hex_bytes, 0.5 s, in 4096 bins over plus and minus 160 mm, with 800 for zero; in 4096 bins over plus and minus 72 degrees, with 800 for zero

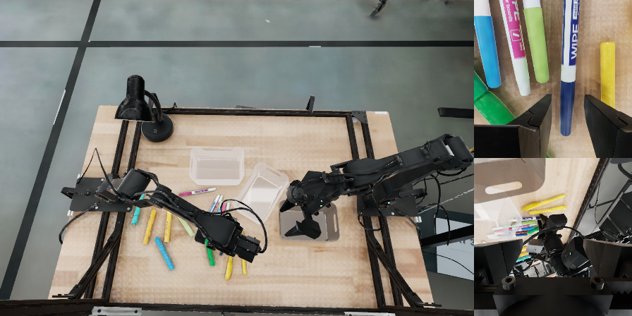R 146 830 196, -62 70 -35, 5 -40 -91, 80. L -39 1007 152, -1 100 0, 95 1 -32, 22. Camera 1023, 0 90 43, 100 -1 0

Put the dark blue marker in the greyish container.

7167898D884F76A9E29267F97F88067FF7FF7FBFFF
